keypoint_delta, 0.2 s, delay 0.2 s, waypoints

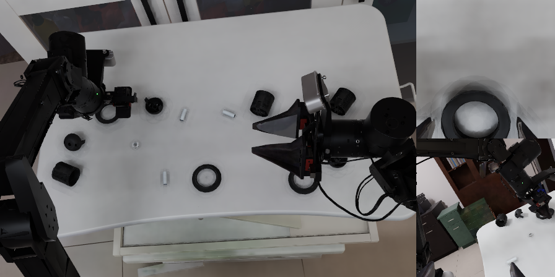R -12 673 299, -100 -4 5, 3 50 87, 59. L -322 830 449, 1 97 26, 100 1 -5, 69. Camera 849, -12 90 41, 99 13 0

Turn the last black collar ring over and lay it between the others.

R500500500500497497501502505 L501502500487500499513500499
